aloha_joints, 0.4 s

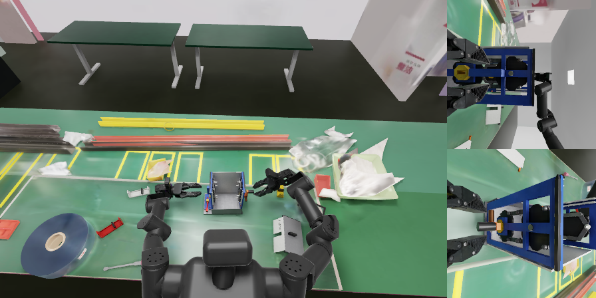R joints -55 -45 53 -68 -20 7 78, 540 -176 174, -3 70 -71, 100 6 1, 42. L joints -50 22 -43 -17 53 -31 -99, 518 163 186, 6 -100 3, -100 -6 1, 38. Camera -105 0 1324, 64 2 -77, 4 -100 1
[-0.874, 0.377, -0.746, -0.293, 0.927, -0.539, -1.730, 0.35, -0.968, -0.783, 0.921, -1.194, -0.344, 0.115, 1.366, 0.39]

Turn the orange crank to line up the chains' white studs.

[-0.874, 0.377, -0.746, -0.293, 0.927, -0.539, -1.730, 0.37, -0.957, -0.756, 0.932, -1.187, -0.334, 0.114, 1.344, 0.39]
